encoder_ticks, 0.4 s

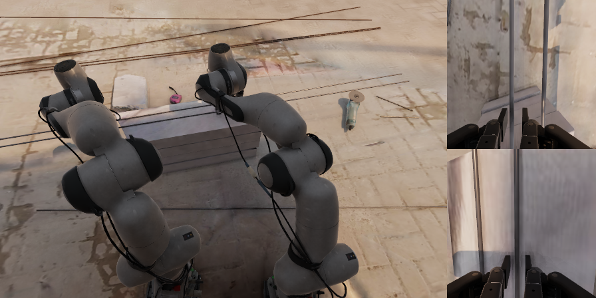R joints 19 33 13 -71 -9 108 105, 658 117 320, 9 2 -100, -95 -29 -10, 22. L joints 31 9 5 -106 -3 120 -70, 511 601 325, 10 4 -99, 95 30 11, 22. Camera -168 46 1209, 57 3 -82, 8 -100 2
2264,2426,2199,1243,1948,3281,3241,22,2403,2146,2106,844,2011,3418,1249,22

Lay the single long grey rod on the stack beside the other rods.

2203,2236,2195,1034,1997,3303,3189,22,2390,2006,2077,744,2029,3365,1211,22
